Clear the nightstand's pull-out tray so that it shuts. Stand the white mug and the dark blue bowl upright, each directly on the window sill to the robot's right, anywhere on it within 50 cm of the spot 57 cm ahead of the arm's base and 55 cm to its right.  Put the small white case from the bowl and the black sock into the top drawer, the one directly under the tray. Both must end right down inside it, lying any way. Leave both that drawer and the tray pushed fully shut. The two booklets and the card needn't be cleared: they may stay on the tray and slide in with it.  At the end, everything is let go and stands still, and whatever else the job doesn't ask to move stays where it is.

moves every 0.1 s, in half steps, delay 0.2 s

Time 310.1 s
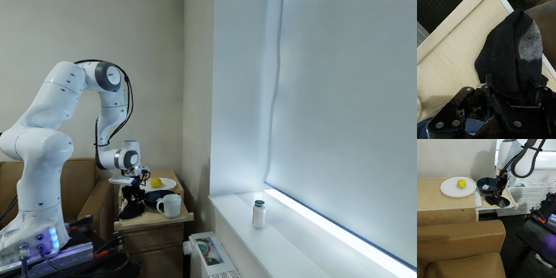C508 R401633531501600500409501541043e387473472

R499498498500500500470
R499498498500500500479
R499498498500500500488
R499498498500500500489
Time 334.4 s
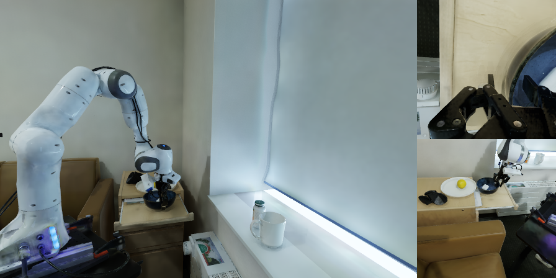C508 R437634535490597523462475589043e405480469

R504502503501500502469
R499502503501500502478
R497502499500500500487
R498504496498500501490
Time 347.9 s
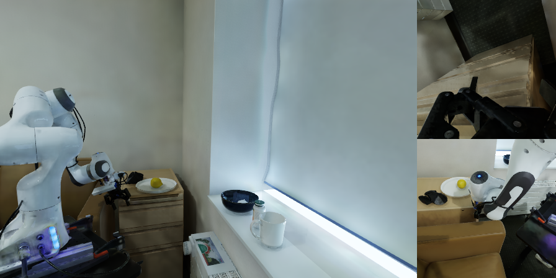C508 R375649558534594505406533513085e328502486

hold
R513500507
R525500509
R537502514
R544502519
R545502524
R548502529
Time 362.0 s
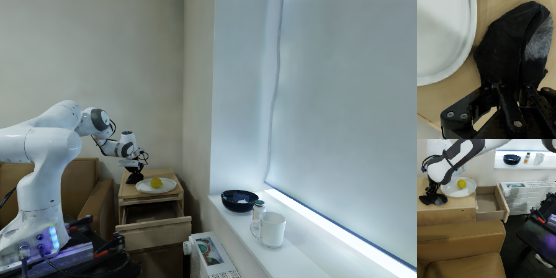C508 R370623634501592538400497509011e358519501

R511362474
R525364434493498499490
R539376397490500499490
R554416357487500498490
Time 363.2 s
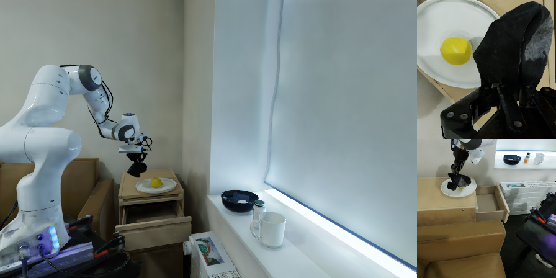C508 R389595596502594534401499510011e363474478

R561472344499502503490
R561478348
R560486351501502502490
R551528377
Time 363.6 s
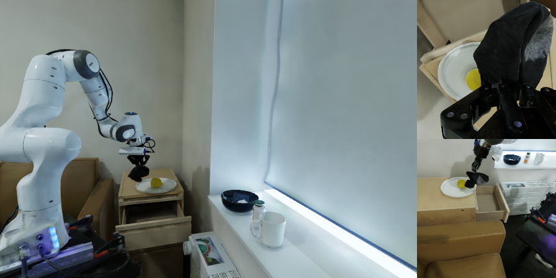C508 R399594571502595531401498511011e368464465

R545566403
R530608447
R523638483
R519660510
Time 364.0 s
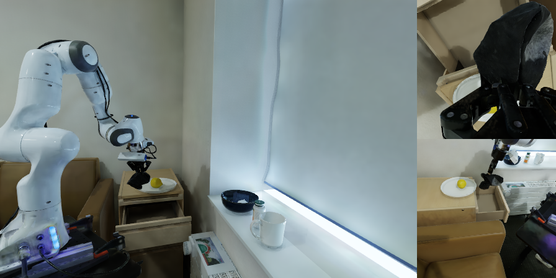C508 R405599550500595531401496511011e373460458

R519674526
R521676539
R522676545
R523660547505506504490e636658579
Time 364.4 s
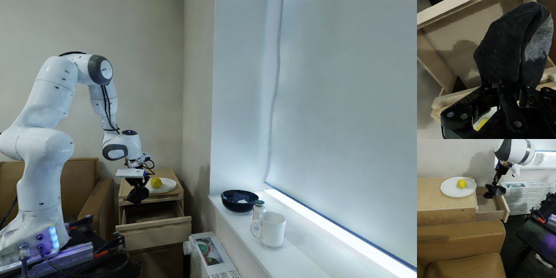C508 R405619544502595530400499509011e383469468

R523648547505508504490e612654564
R525626546506508503490
R525608546506510503490
R531594545507508501490
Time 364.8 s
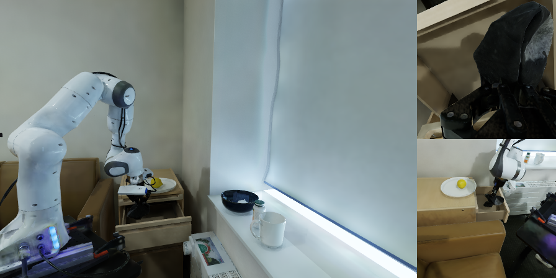C508 R406640544501596529400499508011e400486478

R538590541507506501490
R541586537507506501490
R540586533507506501490
R540576531507506501490
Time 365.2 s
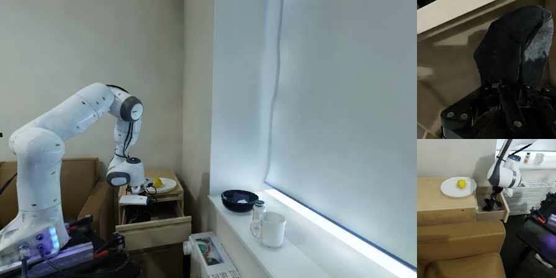C508 R407653545501596529400498509011e407499482

R534568529505506502490
R530548529504506500490e520558507
R525534530506504499490
R524522528506504499490
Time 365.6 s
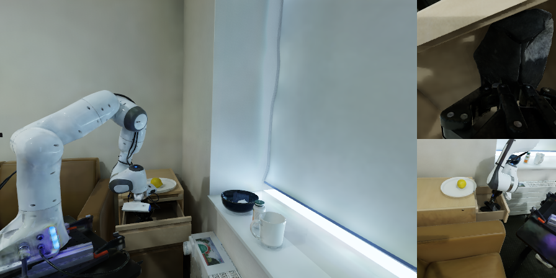C508 R409661546500596529400497509011e411507483

R522518524504506500490e506524503
R522516524504506500490e506522503
R521516523504506500490
R520516516503506501490
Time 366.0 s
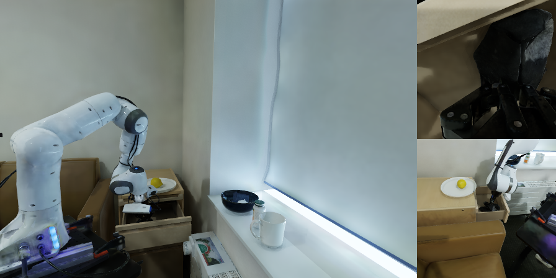C508 R410663547500595530400498509011e412510484

R515514510
R509510504
R502504504
hold
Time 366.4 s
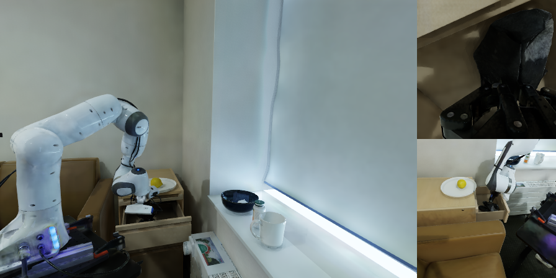C508 R413665549501595531401498511011e413512484

R496496500
R496496500
R495496498
R495496498
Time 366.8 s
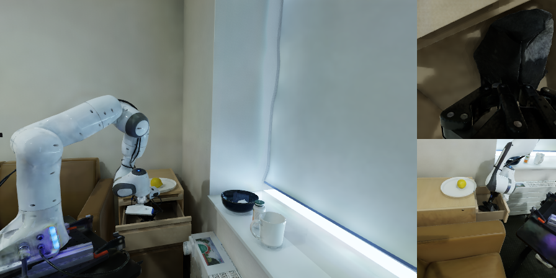C508 R413665549501595531401498512011e413513484

R495496498
R496496497
R496496497
R499496498
R499496498
R501494497
R501494497
R501496497
R500498496
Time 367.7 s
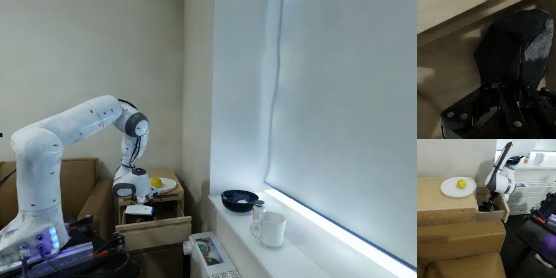C508 R412665550501595531401497511011e413513484

R500498496
R500500496
hold
hold
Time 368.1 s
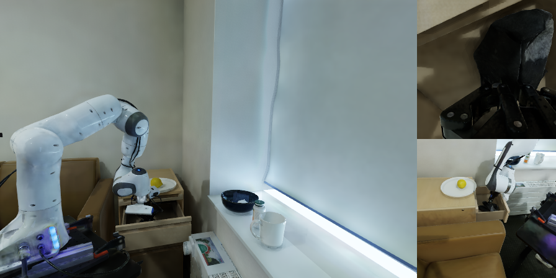C508 R412665550501595531401497511011e412512484

hold
hold
R500500500500500500540
R500500500500500500540
R500500500500500500540
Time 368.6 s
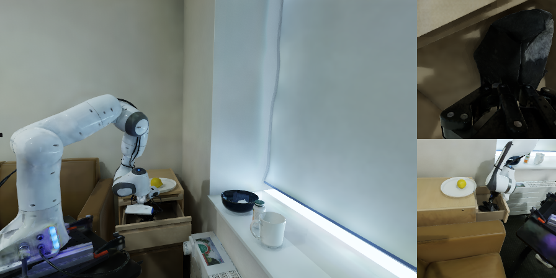C508 R412665549501595531401497511012e412512484

R500500500500500500539
R499468489500500500530
R499436478500500500521
R511390462501508502513
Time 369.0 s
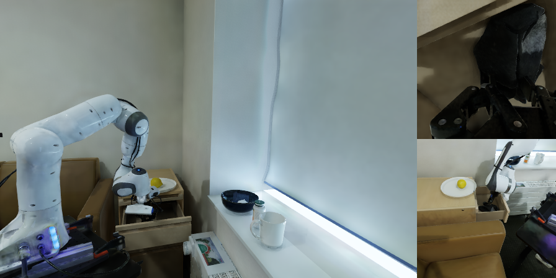C508 R412665549501595531401497511043e412511484

R524356448502516504500
R561352437502538508500
R591362428502558512500
R615380426503570514500
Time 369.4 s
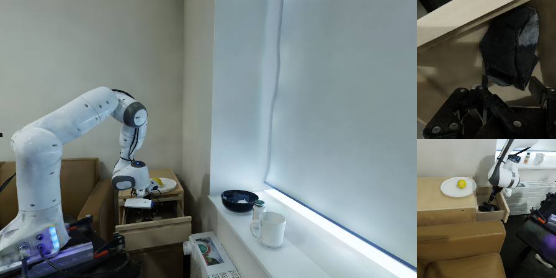C508 R415652546503595531401498517060e412501479

R622396431504578516500
R623404438505580518500
R625410441505582518500
R624410448506582515500
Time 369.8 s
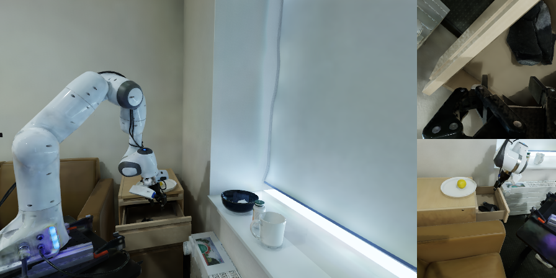C508 R433635535508595530414492550060e410484469

R622410456505582513500e418440492
R620418465505582513500
R620428462503580514500
R627442458501580515500
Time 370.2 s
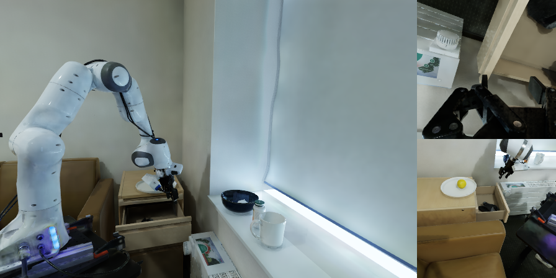C508 R454621527513595528444484581060e400473465

R635450463500580513500
R644458472500580513500
R649462481500580512500
R656472486500578512500
